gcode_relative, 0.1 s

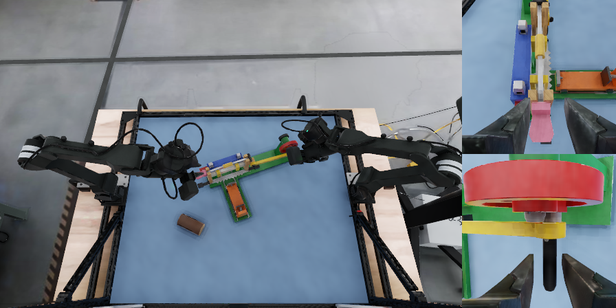R 112 -215 83, 8 54 -84, 30 -81 -50, 21. L 29 122 200, 25 -65 -71, -94 -33 -2, 26. Camera -301 10 1031, 42 1 -91, 0 -100 -1

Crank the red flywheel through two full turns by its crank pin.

T1 G91 G1 X0.0 Y0.0 Z0.0 A0.0 B0.0 C0.0 S20.3
T2 G91 G1 X-1.0 Y5.4 Z-2.5 A-0.6 B-0.1 C0.3 S26.4
